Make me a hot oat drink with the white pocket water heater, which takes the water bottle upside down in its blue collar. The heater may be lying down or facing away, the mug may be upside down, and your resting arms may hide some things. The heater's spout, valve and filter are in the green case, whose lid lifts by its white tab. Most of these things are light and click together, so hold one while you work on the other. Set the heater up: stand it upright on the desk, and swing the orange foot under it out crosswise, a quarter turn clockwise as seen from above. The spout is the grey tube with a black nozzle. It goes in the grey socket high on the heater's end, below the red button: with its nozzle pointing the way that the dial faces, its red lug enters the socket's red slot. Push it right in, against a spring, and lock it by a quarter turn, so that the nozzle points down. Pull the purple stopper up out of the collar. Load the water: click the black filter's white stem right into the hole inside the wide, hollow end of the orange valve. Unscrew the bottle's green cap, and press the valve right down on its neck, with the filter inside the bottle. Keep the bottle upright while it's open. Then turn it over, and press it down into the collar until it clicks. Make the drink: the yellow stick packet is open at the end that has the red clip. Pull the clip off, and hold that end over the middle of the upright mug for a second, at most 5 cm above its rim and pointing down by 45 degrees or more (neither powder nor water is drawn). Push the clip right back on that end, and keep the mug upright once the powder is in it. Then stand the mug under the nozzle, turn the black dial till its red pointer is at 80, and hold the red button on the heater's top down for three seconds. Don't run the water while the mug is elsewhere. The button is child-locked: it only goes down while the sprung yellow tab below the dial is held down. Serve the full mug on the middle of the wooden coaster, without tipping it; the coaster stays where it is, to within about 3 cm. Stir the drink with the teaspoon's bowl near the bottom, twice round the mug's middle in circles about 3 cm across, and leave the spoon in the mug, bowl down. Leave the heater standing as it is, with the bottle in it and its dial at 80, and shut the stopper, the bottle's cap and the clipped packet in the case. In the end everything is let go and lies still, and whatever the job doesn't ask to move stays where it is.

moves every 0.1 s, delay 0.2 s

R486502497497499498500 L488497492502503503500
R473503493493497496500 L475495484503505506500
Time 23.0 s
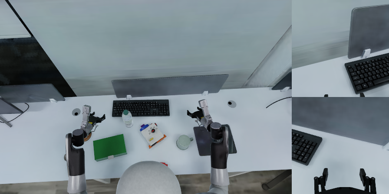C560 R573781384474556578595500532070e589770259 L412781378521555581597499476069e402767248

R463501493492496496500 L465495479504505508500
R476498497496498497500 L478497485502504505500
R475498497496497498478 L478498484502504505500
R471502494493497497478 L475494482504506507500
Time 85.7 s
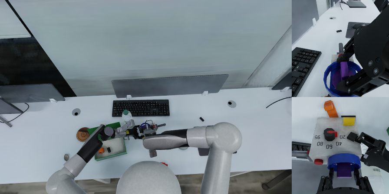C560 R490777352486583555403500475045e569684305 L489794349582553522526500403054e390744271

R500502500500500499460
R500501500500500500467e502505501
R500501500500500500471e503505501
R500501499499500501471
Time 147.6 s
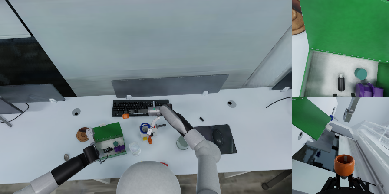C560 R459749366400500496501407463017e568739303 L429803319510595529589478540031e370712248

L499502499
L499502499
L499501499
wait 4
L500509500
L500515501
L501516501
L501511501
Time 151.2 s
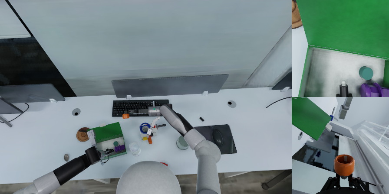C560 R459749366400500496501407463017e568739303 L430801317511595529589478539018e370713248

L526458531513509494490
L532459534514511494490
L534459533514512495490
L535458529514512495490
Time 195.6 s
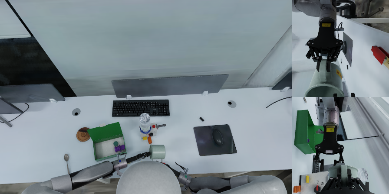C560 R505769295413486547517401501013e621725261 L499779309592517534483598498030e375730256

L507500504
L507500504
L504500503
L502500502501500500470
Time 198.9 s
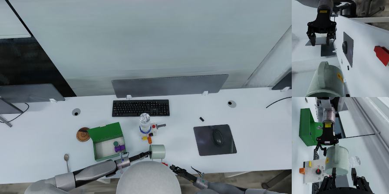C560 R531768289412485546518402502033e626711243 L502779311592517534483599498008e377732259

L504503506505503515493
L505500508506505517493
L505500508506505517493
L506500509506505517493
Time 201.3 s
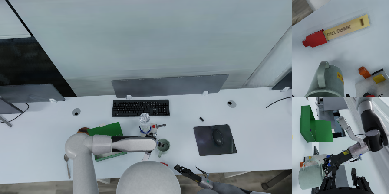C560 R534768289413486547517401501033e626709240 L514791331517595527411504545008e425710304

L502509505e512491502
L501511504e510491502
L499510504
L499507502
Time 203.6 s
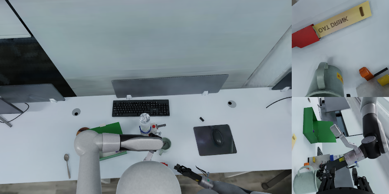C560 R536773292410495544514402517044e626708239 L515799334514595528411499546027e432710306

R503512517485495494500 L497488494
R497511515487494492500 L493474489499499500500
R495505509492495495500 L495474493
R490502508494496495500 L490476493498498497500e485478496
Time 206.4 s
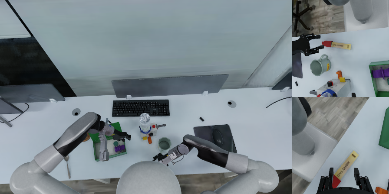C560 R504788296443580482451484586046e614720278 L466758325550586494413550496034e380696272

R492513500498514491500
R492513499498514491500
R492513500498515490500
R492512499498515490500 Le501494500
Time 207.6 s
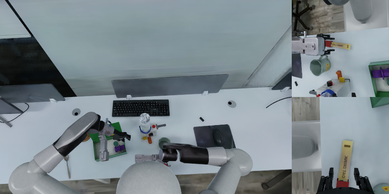C560 R499801298468595500501501600046e598730293 L465758325550586494413550496034e380695272

R497506503500507495500
R498504502500504497500e488488511
R498501500e494489507
R500500502
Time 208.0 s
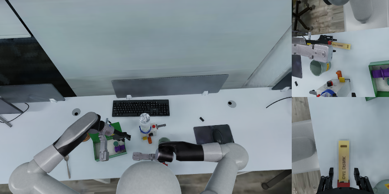C560 R498803300474597502511501599046e593726297 L465758325550587494413550496034e380695272

hold
hold
hold
R495510500
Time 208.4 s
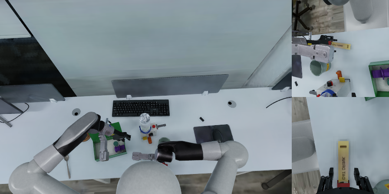C560 R498803300474597502511500599046e592724299 L465758325550587494413550496034e380695272

R492517501
R492519498e486497509
R494515498e487490510
R497511502
R498509501
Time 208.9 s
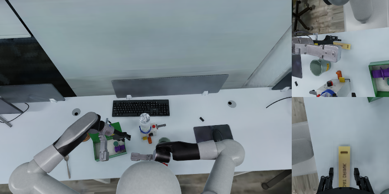C560 R495809300474597502511501599046e589725301 L465758325550587494413550496034e380695272

R498509499
R498509498e490487508
R498508498e488483509
R500506504
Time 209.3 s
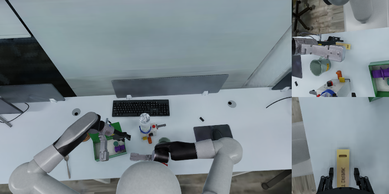C560 R494813299473596501511502599046e586723302 L465758325550587494413550496034e380695272

R499506502
R499504500500500499460
R500503498500500499460e495496503
R501502497499500499466e497496502
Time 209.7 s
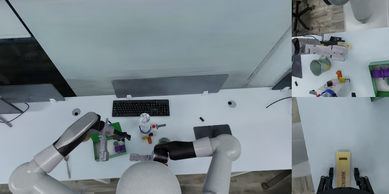C560 R493814301474597503511500599035e583720304 L465758325550587494413550496034e380695272

R501501498500500500474
R501501499500500500474
R501501498500500500475
R501501498
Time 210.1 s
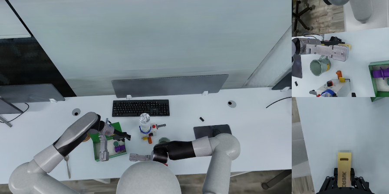C560 R493814301474597503511500599026e583719305 L465758325550587494413550496034e380695272

R501501498
R501501498
R501501498
R501501499
R501501499
R501501499
R501501499
R501501499
R499486498500499500490 L506510500
R498471498500497501490 L512521499
R495469503501497502490 L512522496
R492470504502495504490e501472501 L506511496
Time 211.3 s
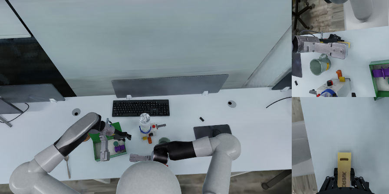C560 R493810299474597501509501600026e583716305 L468762326550587495413550496034e380696273

R488466501503491506490e501468500 L502504498
R488463503505490506490
R487463502504490507490
R485462501504489508490
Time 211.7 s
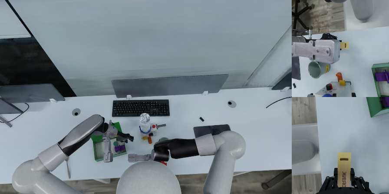C560 R490798299468595500499499600026e585707304 L469765325550587495413550496034e381697274

R486465501504489507490
R486468502505487507490e503476495
R485469502505485508490
R492480503504491505490
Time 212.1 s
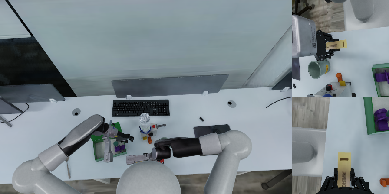C560 R483783298457590497479493598026e587699302 L469765325550587494413550496034e381697274

R493489504505491505490
R491491503506486506490
R492498504507484506490
R493504507508484507490
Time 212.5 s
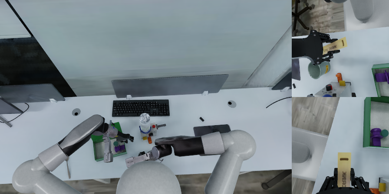C560 R480779298450587495463484591026e587695301 L469765325550587494413550496034e381697274

R495508505507485507490
R496507505508486507490
R497505503508486507490
R498503502508486508490e508509497
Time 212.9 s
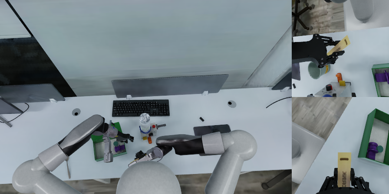C560 R477781300444582493448471580026e588695301 L469765325550587494413550496034e381697274

R498500502509487509490e512510496
R499498500508487510490
R499496499508487510490
R499496500509488510490
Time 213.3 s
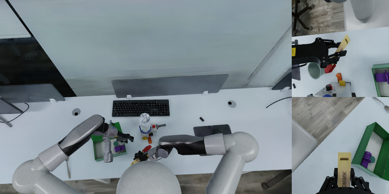C560 R476781299434575490437452561026e592698299 L469765325550587494413550496034e381697274

R499496501509488510490
R499496500509487510490
R499496501509488510490
R499496501508488510490
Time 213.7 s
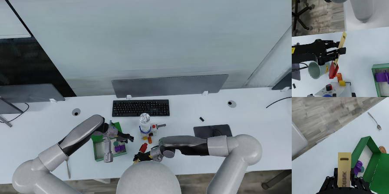C560 R476779299427567486435438543026e595700298 L469765325550587494413550496034e381697274

R499496501508487510490
R499496501509488510490
R499496501509488510490e504513498
R499496500509487510490e503514499
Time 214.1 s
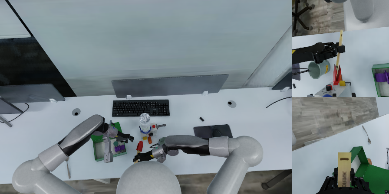C560 R475777298421558480439424522026e597703297 L469765325550587494413550496034e381697274

R498496501509488510490
R498496500509488510490
R498497501505493506490
R498498502
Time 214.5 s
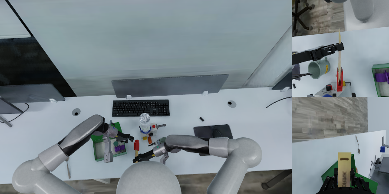C560 R475776297418550472448414500026e597706297 L469765325550587494413550496034e381697274

R498498501
R498498501
R499498501
R499498500
R499498501
R499498501
R499498501
R499498501
R499498501
R499499501
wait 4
L507508499
L513514498500501500500
L511512496
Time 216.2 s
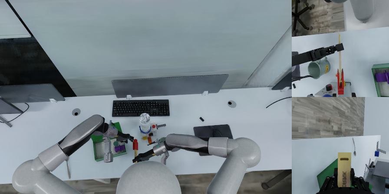C560 R475776298418549471449414498026e597707297 L471767325550587495413550496034e382698275

L509511497
L508511498
L507511497
L504507499
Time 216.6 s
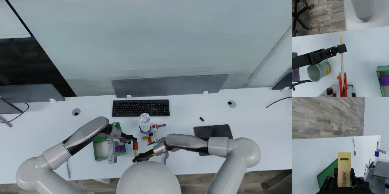C560 R475776298418549471449414498026e597707297 L475771324550586494413550497034e383699277

L503506499
L503507499
L503508499
L503508499
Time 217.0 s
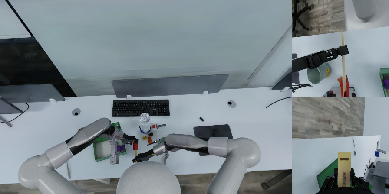C560 R475776298418549471449414498026e597707297 L476773324550586494413550497034e384700279

L503508499
L502506499
L500504499499500500466
L499502500499500500466
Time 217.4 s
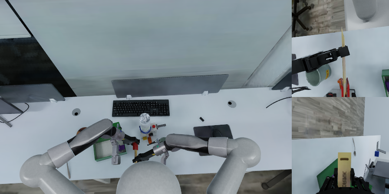C560 R475776298418549471449414498026e597707297 L478775323550586494413550497028e385701280

L499501500500500500477
L500500500500500499485
L500500500500500500485
L500500500499499500485
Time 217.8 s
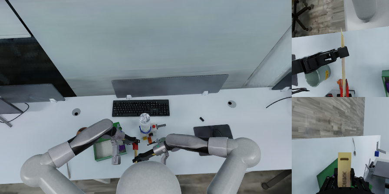C560 R475776298418549471449414498026e597707297 L478776323550586494413550498016e385701280

hold
hold
hold
hold
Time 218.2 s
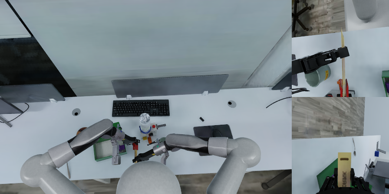C560 R475776298418549471449414498026e597707297 L478776323550586493413550497016e385701280

R500500488
R501500477
R502499468
R502500468
R504501470
R505501471
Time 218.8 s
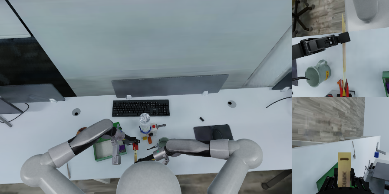C560 R475775288418549471450414498026e600708295 L478776323550586493414550496016e385701280

R517503489499504500490e522508481
R528505507499507500490e531508470
R527505514499508500490
R526504515499508500490
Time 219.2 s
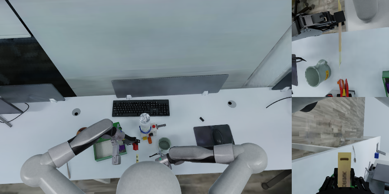C560 R481777283417549475449414500026e606709289 L478776323550586493414550496016e385701280

R530504516500508500490
R533505520500509500490
R520503513500506500490
R521504515500506500490
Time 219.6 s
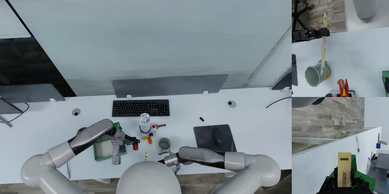C560 R492778289414549483450414506026e615710278 L478776323550586493413550496016e385701280

R527504517500507500490
R533506522500509500490
R521503514500506500490
R521503515499506500490
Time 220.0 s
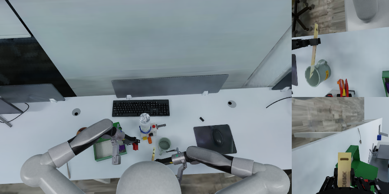C560 R501780295413548490451414510026e620710269 L478776323550586493413550496016e385701280

R527503517498507500490
R534505522498509500490
R523497517492506502490
R512491512485504504490
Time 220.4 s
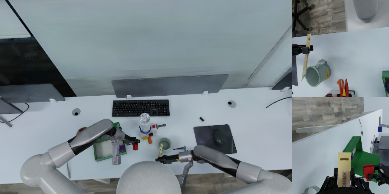C560 R512781301412547496453414519026e623710262 L478776323550586493413550496016e385701280

R505488509484501505490
R503488507484500505490e496503511
R503488506483500505490e496504512
R503489505482500505490
